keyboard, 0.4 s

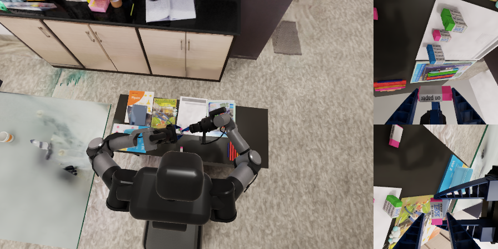R -3 1089 298, -77 63 -8, -58 -75 -31, 31. L -29 1096 292, 57 76 32, -27 -20 94, 44. Camera 1266, 1 95 30, 100 -1 0

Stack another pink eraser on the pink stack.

R> a9 f7 s1 x3 L> x10
